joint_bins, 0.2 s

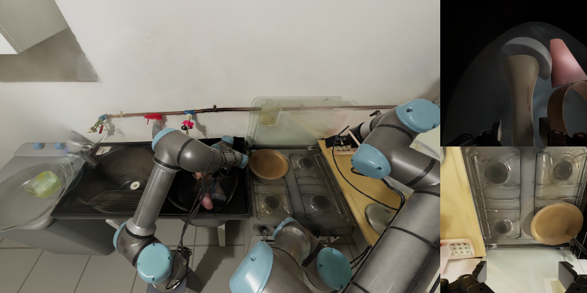R joints 44 -128 110 -95 -71 -41, 369 -372 441, 49 -3 -87, 2 100 -2, 87. L joints 58 -41 88 -109 -92 -54, 534 119 -106, -42 21 -88, -31 88 36, 51. Camera -106 58 970, 66 4 -75, 3 -100 -2

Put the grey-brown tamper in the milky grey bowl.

128 128 128 128 128 128 254 128 130 132 123 128 128 146
